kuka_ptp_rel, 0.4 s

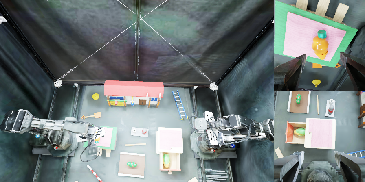R joints 0 -51 20 0 92 0, -5 -304 342, 0 46 -89, 100 1 1, 53. L joints -3 -22 34 1 78 70, 3 235 164, 2 1 -100, -28 96 0, 64. Camera -216 4 1238, 43 -1 -90, 2 -100 2

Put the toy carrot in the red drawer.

R: PTP_REL {A1 -0.74, A2 -0.13, A3 0.17, A4 0.45, A5 -0.01, A6 -0.42}
R: GRIP(51.8)
L: PTP_REL {A1 0.70, A2 1.53, A3 2.18, A4 0.05, A5 -3.73, A6 0.52}
